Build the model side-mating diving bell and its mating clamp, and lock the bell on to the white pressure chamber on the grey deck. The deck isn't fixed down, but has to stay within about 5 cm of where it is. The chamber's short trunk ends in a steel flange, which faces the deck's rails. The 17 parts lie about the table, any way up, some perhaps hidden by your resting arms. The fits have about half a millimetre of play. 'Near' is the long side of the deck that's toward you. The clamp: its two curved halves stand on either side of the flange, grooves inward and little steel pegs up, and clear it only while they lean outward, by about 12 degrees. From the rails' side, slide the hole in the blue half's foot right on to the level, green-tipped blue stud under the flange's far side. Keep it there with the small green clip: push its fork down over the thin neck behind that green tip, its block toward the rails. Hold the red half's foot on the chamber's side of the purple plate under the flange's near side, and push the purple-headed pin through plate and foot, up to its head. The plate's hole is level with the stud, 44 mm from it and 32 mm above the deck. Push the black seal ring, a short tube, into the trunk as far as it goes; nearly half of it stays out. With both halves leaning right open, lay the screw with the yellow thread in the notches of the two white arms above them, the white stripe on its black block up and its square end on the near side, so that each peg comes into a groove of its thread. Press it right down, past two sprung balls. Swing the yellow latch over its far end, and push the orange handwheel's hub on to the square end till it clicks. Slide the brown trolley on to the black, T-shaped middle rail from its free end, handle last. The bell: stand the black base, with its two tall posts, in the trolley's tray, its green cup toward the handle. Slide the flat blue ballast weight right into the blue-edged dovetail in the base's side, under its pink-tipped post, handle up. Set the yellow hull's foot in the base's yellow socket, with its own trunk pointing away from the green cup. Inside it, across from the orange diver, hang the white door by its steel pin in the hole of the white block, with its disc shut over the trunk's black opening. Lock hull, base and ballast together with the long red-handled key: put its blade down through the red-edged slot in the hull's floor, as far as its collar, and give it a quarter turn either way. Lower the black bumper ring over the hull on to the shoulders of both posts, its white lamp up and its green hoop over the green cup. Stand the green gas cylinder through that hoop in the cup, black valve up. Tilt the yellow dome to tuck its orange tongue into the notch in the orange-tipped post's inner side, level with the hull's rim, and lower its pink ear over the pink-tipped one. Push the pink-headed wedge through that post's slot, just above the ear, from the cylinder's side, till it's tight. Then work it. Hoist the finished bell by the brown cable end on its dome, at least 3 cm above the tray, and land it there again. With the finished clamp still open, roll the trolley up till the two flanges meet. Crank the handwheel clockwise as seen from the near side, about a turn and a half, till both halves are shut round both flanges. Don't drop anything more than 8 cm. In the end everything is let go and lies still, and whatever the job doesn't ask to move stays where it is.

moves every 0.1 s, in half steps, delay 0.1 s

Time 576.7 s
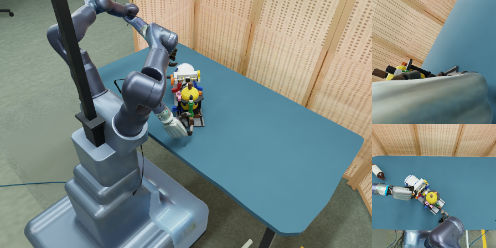C544 R509729495571513569526587457046e485621479 L490689555561577518527502404031e413623556

L460510505525514479500
L460514505525514481500
L460520501527514481500
L459524499527512481500
L460534495527512483500
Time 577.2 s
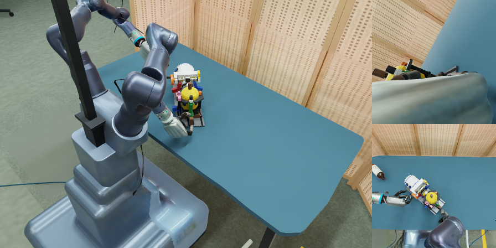C544 R509729495571513569526587457046e485621479 L480692555579556525515521403031e406623557

L462540491527512483500
L463548487526510485500
L469548485522508490500
L475540486517506493500
L482532489513506494500
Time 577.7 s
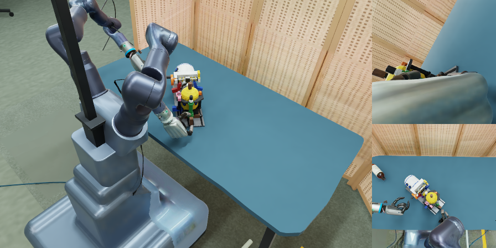C544 R509729495571513569526587457046e485621479 L471703552589536527510543410031e399625558

L486528490511504496500
L490524492509504496500
L491520494507504497500
L493514497
L502508502
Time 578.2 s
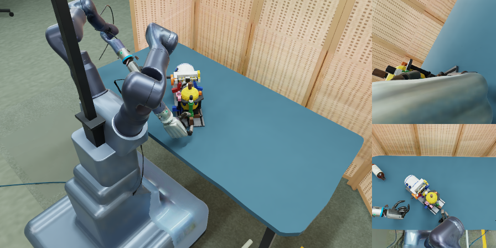C544 R509729495571513569526587457046e485621479 L469707549592531526509548413031e397628557

L511504502502500500500
L514504501
L516504501504500499500
L514502501
L508500501
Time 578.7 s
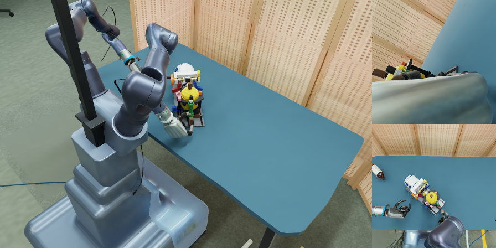C544 R509729495571513569526587457046e485621479 L471708549592530526509550414031e398629557

hold
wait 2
R499502506
R498502513
R498502511
R498504509
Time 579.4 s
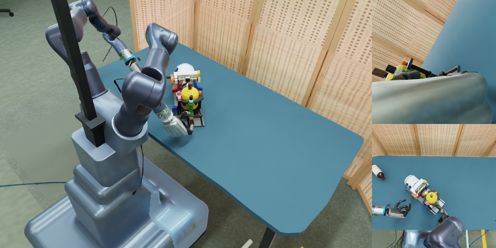C544 R509729497571512569526587457046e485621479 L472708550592530527509550414031e398628557

R498504513
R498504511
R498504509
R496504511
R498504511
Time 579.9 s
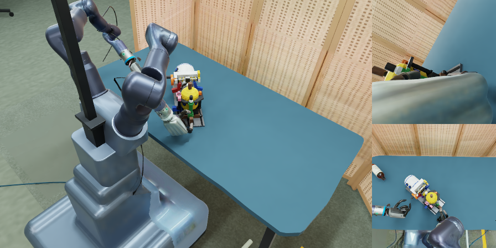C544 R509729500571512569526587457046e485622479 L472708550592530527509550414031e398628557

R498504511
R498506511
R498504509
R498504509
R496502513
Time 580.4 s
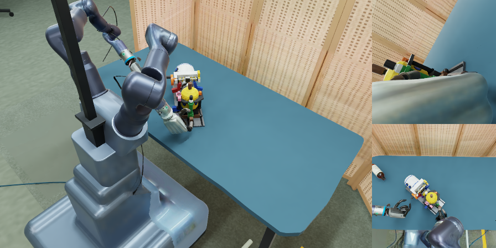C544 R509730503571512569526587457046e485622479 L472708550592530527509550414031e398628557

R497502507
R499502506
R498502511
R499502514
R498502513
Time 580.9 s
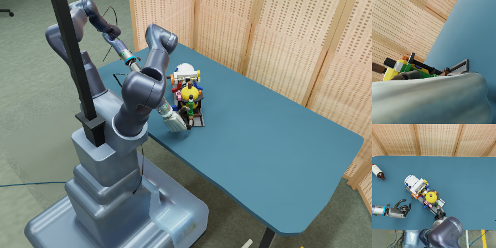C544 R508730506571513569526587457046e485622479 L472708550592530527509550414031e398628557

R498502509
R499502506
R499502506
R499502504
R499502504
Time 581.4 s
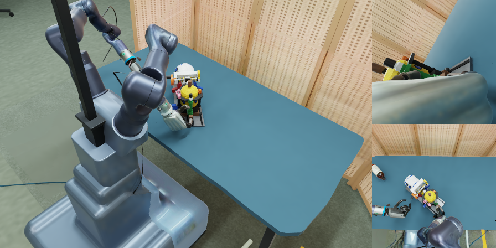C544 R508730508571513569526587457046e485623479 L472708550592530527509550414031e398628557

R499502504
R499502506
R497502507
R498500509
R500500500
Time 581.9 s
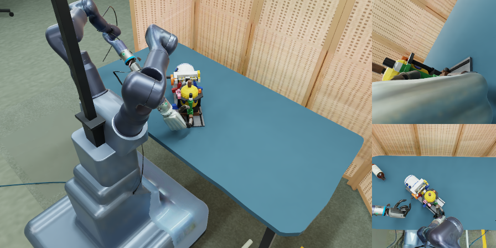C544 R508730508572513568526586457046e485623479 L472708550592530527509550414031e398628557

hold
hold
hold
hold
L506500501
L513500502
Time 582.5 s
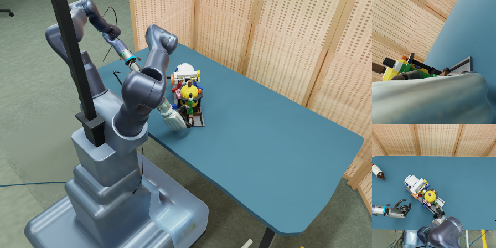C544 R508730508571513569526587457046e485623479 L472709550592530527509550414031e399629557

L521500502
L527500503
L519498503
L514498501
L514498499
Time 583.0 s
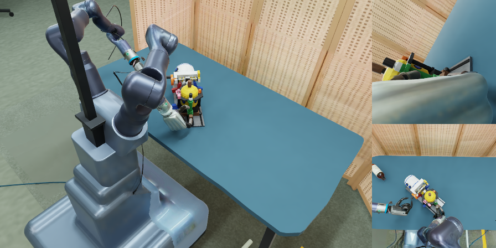C544 R508730508571513569526587457046e485623479 L477709551591530527509551414031e402630557

L512498498
L510498500
L510498500
L512498498
L512498498
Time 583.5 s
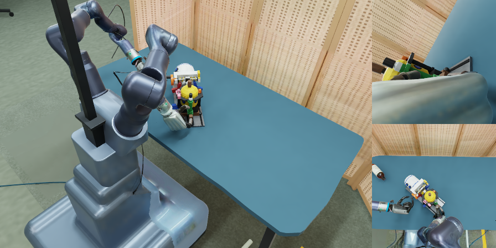C544 R508730508571513569526587457046e485623479 L479709551592530527509551414031e403630557

L510498500
L510498500
L506498499498502498471
L504498497498502498471
L500498498500500498492
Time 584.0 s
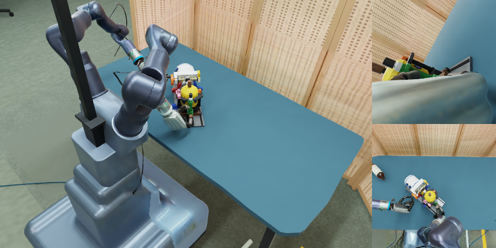C544 R508730508571513569526587457046e485623479 L482709551592530526509550414013e405632557

L500498498500500498492
L500498500500500500492
hold
hold
hold
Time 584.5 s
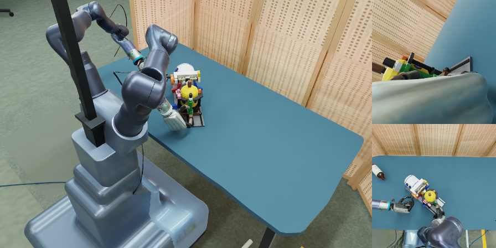C544 R508730508571513569526587457046e485623479 L482709551592530526509550414013e405632557

hold
L501500494
L500500490
L500500488
L500502488
L501504486
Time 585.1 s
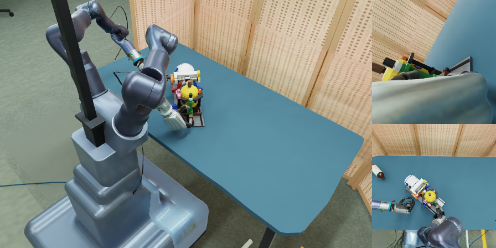C544 R508730508571513569526587457046e485623479 L482709549592530527509550414013e404631557

L502504487
L500506490
L500508490
L500508490
L500510490
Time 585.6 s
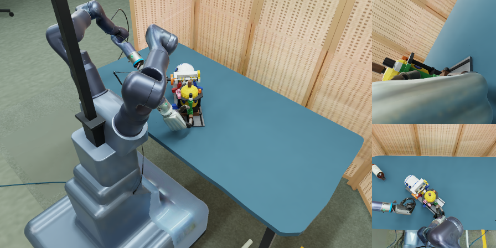C544 R508730508571513569526587457046e485623479 L482710547592529526509551414013e404631557

L501514492
L501512492
L499512496
L500514498
L500514498
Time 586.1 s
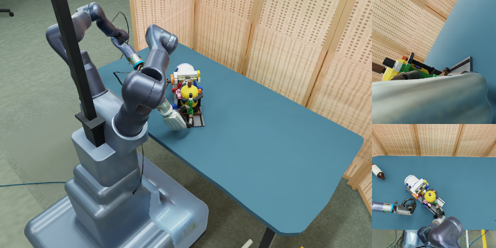C544 R508730508571513569526587457046e485623479 L482713546592529526509550414013e405633557

L498512500
L498514502
L499514504
L499512506
L498512509
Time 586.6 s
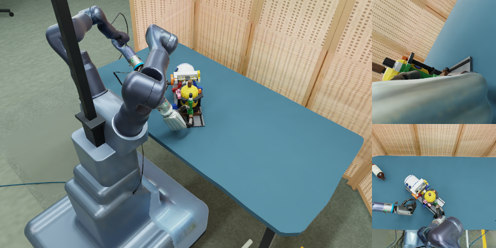C544 R508730508571513569526587457046e485623479 L482715547592529526508550414013e405636556

L498510509
L498510513
L499508514
L498506513
L498504513
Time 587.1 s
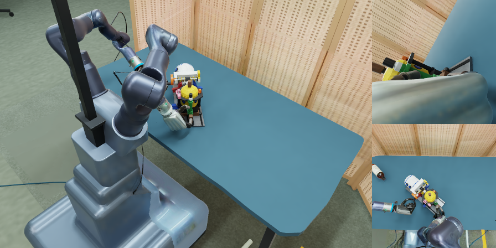C544 R508730508571513569526587457046e485623479 L482717549592530525508550414013e406640555

L497502517
L497500517
L499498514
L498496513
L499496508
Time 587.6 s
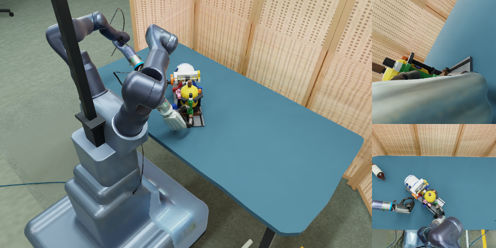C544 R508730508571513569526587457046e485623479 L481717553592530526508551414013e407642555

L499494506
L499492506
L499492504
L499492504
L499488504
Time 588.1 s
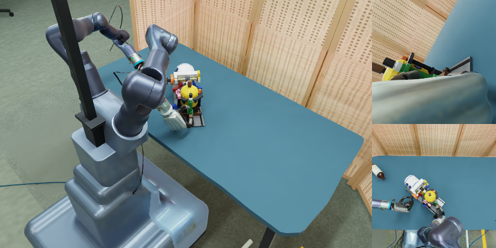C544 R508730508571513569526587457046e485623479 L481716554592530527509550414013e407642555

L498490502
L500490502
L500488500
L500490500
L500490498
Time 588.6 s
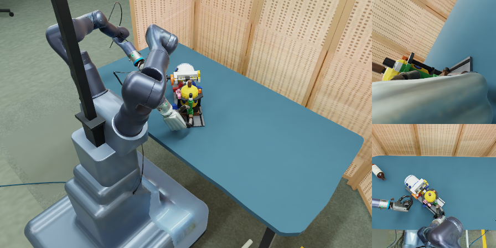C544 R508730508571513569526587457047e485623479 L481713555592529526509550414013e407640555

L499490496
L500492498
L499492496
L501490494
L499492496
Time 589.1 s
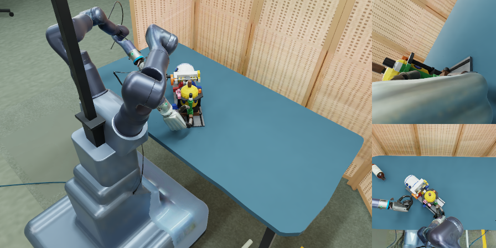C544 R508730508571513569526587457047e485623479 L481710554592529526509550414013e406636556

L501494494
L501494492
L501494492
L501496492
L500494488
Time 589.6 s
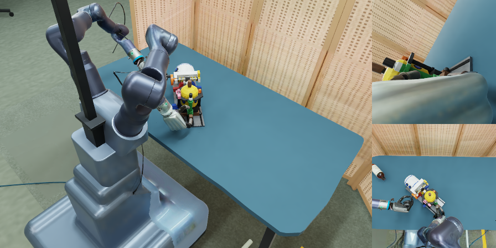C544 R508730508571513569526587457047e485623479 L481709552592530526509550414013e405633557

L500496490
L500498490
L501498486
L502498487
L502502487
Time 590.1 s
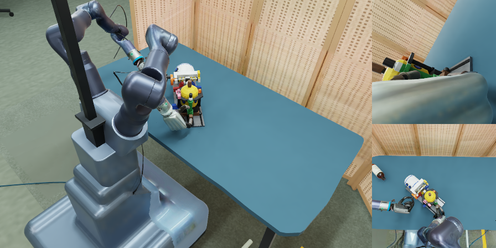C544 R508730508571513569526587457047e485623479 L481709550592530527509550414013e405631557

L501504486
L502502489
L502504491
L502508489
L502508489
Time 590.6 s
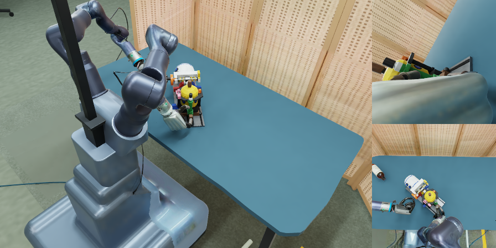C544 R508730508571513569526587457047e485623479 L482710548592529526508551414013e405631557

L500510490
L501512492
L501510492
L499512494
L499514496
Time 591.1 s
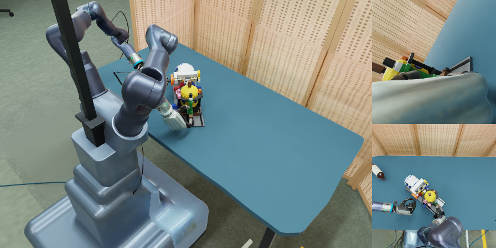C544 R508730508571513569526587457047e485623479 L482712547592529526509550414013e405632557

L499514496
L498512500
L498514502
L498514502
L499514504
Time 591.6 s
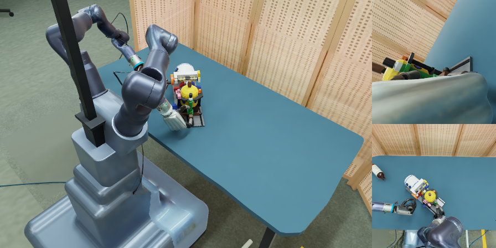C544 R508730508571513569526587457047e485623479 L482714547592529526508550414013e405635556

L497514507
L497512507
L498510511
L498510513
L498508511
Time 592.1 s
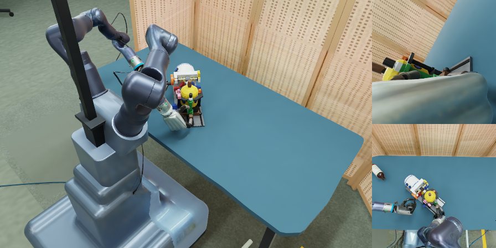C544 R508730508571513569526587457047e485623479 L482716548592529526508550414013e406638556

L498504513
L497504515
L497502515
L499500514
L499498516
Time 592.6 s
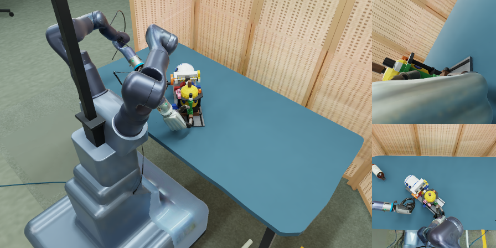C544 R508730508571513569526587457047e485623479 L481718550592530526508550414013e407641555

L498496513
hold
hold
hold
hold
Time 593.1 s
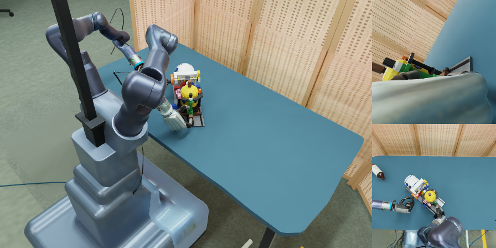C544 R508730508571513569526587457047e485623479 L481717553592530526508551414013e407642555

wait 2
L500500498500500498520
L500500498500500498520
L500500500500500500511
L501504504500498502505
L501504504
hold
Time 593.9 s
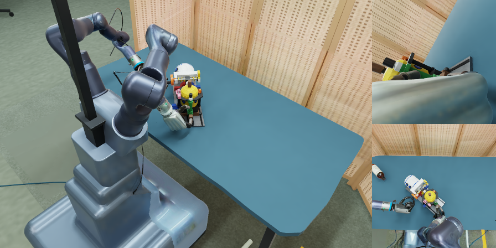C544 R508730508571513569526587457047e485623479 L481717552592529526509549414023e406642555

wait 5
R500490480 L477500498
R503482459 L455500496
R492468455 L438482505501504504515
R481456461 L434462516503506507515
R481464475 L453458519503504504508
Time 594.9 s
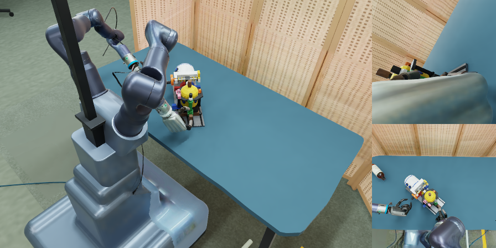C544 R507725501572513568525587457047e485619479 L473714553592530525507550414031e402638556

R489478486 L470468514
R494486489 L481476506
R494490489 L483480505
R495494493 L487488505
R497496494 L493488503498498498500
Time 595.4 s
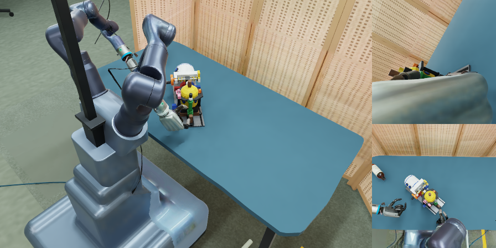C544 R505720497571513569526587457047e484614478 L467707556592531525506551414034e398631557

R499498496 L494488503
L498486502497498496500
L498486502
L498486502500496498500
L498488502
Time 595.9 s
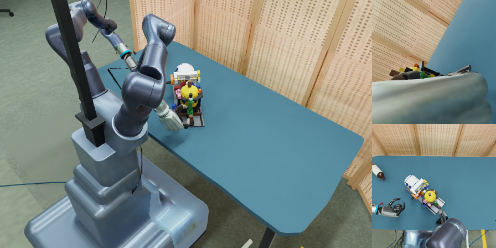C544 R505720497571513569526587457047e484613478 L466704557592530526508550414034e397629557

L498494502
hold
hold
hold
hold
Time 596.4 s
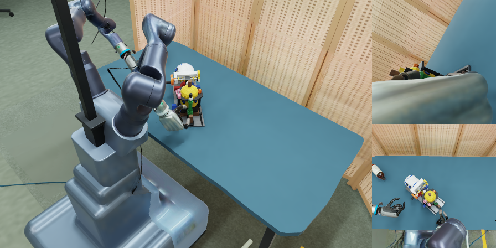C544 R505720497571513569526587457047e484613478 L466703557592530527509550414034e396628557

hold
hold
hold
hold
hold
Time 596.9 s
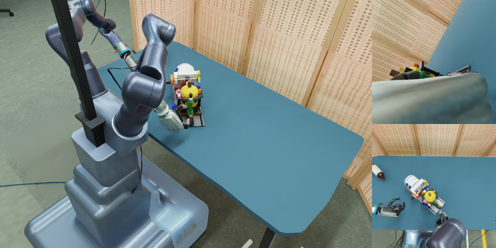C544 R505720497571513569526587457047e484613478 L466703557592530527509550414034e396628557

hold
hold
hold
hold
